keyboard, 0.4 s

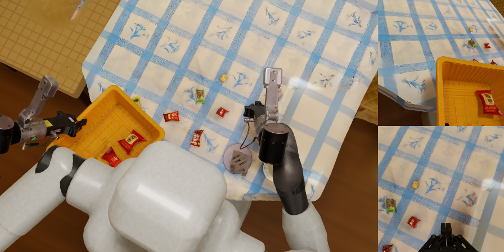R 189 1265 281, 0 84 55, 100 5 -7, 1. L -304 1313 245, 63 73 27, 68 -34 -66, 4. Camera 1400, 0 98 17, 100 0 0

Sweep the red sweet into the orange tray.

R> a44 f15 s2 k5 q3 j1 L> a13 r1 s36 e3 x4
